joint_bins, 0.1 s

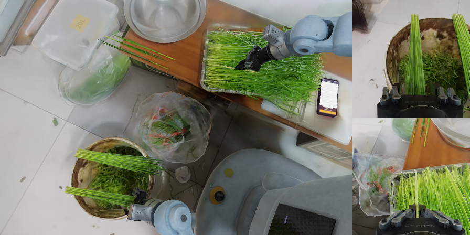R joints -135 28 71 112 62 -29 -8, 276 -466 120, 46 13 -88, 17 -98 -6, 6. L joints 51 -64 14 -106 -74 24 -75, 441 146 59, 55 15 -82, 26 -96 -1, 58. Camera 311 8 1010, 10 -22 -97, -91 -42 0

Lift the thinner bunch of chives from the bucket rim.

132 123 124 131 134 124 135 3 127 128 128 131 129 127 131 135
